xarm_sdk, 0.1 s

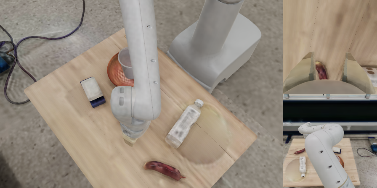R 694 192 102, 3 -1 -100, -96 -27 -3, 71. Camera 841 381 888, -30 -34 -89, -75 66 0
arm.set_servo_cartesian([694.4, 192.2, 102.4, -178.5, -0.9, -74.3])
arm.set_gripper_position(407)

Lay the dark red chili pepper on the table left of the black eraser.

arm.set_servo_cartesian([689.1, 262.8, 102.4, -178.5, -0.8, -67.3])
arm.set_gripper_position(404)
